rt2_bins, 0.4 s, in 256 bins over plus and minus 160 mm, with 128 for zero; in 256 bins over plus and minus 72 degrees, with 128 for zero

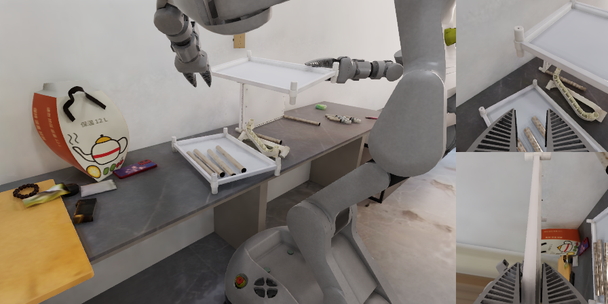R 364 -182 389, 60 80 2, 13 -7 -99, 30. L 531 217 355, 50 -60 -63, -75 -66 3, 42. Camera -281 782 503, 70 -59 -39, -65 -76 0

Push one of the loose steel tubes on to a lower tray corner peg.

0 130 66 133 136 130 100 255 85 103 69 135 131 155 175
